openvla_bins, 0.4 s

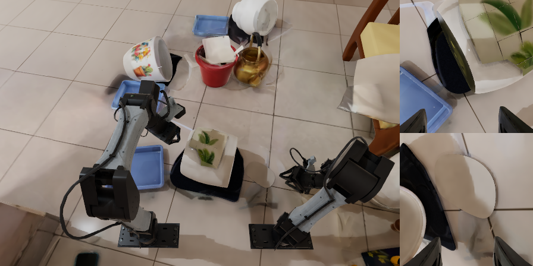R 358 191 945, -54 11 84, 62 72 31, 45. L -102 8 811, 34 34 88, 76 45 -47, 59. Camera 1008, -2 -52 -85

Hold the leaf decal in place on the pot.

128 128 128 128 128 128 116 128 128 128 128 128 128 156
